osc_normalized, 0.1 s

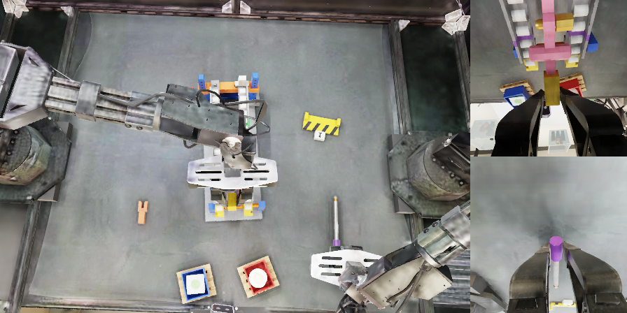R -181 -238 29, 26 -5 -96, 3 100 -4, 12. L -101 -10 130, -29 -2 -96, 6 -100 0, 16. Camera -209 -11 784, 29 0 -96, 3 -100 1

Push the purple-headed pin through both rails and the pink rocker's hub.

[0.001, 0.000, 0.013, 0.005, -0.002, -0.005, 1.00, 0.000, 0.000, 0.000, 0.000, 0.000, 0.000, 1.00]
